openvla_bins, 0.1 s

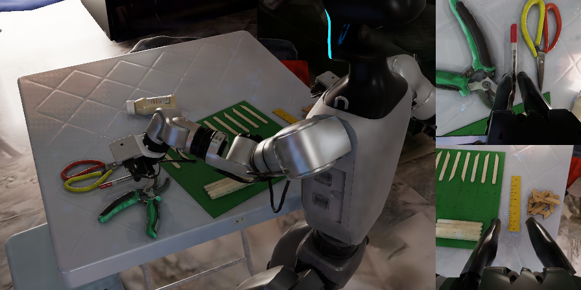R 247 -64 1143, -43 28 85, 75 -41 52, 39. L -180 63 1033, -45 65 61, -43 -76 48, 9. Camera 746, 0 -76 -65

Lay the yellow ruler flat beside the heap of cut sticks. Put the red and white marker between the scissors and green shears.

128 128 128 127 129 127 142 127 128 128 129 123 123 0
